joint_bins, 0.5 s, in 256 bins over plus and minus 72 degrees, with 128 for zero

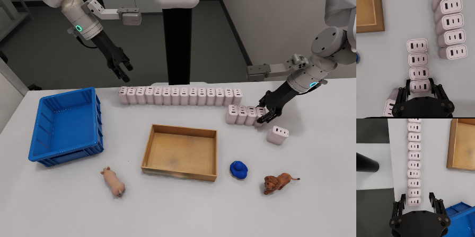R joints 83 62 -108 -106 32 25 42, 370 -159 132, 8 43 -90, 100 1 9, 57. L joints -79 41 117 -57 -33 -4 -58, 474 263 42, -5 -33 -94, -99 13 0, 43. Camera 848 7 510, -61 -1 -79, 0 100 -2

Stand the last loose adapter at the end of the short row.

128 128 128 128 128 128 128 205 128 128 128 128 128 128 128 198
